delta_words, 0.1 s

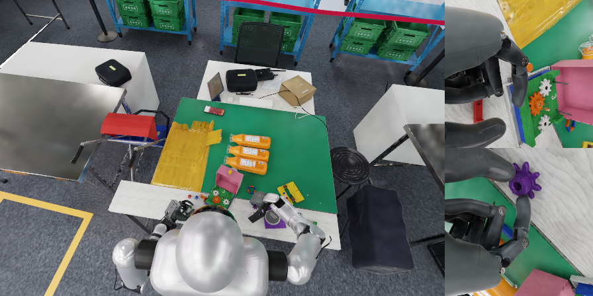R 241 1330 438, -3 100 2, -89 -3 45, 16, tips 21 109 110, 9 127 137, -4 97 79, -24 102 82, -45 98 76. L -130 1222 392, 98 9 19, 17 19 -97, 17, tips 5 -108 112, -3 -125 139, -11 -95 78, -31 -98 78, -52 -94 71. Camera 1341, 2 84 54, 100 -3 0

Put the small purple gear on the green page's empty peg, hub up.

R right 1 up 2 near 2 tipaway 0 close 16t500500501r500500500 L right 0 tipaway 0 open 3t500499499i500501500
